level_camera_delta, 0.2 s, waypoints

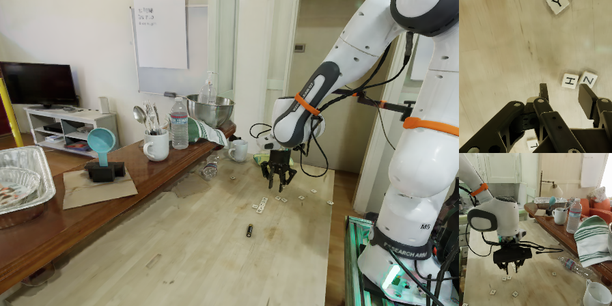R 199 478 816, 0 100 0, 83 0 -56, 39. Camera 525, 2 39 92, 100 -4 0

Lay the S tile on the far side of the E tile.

R576506496499531500499
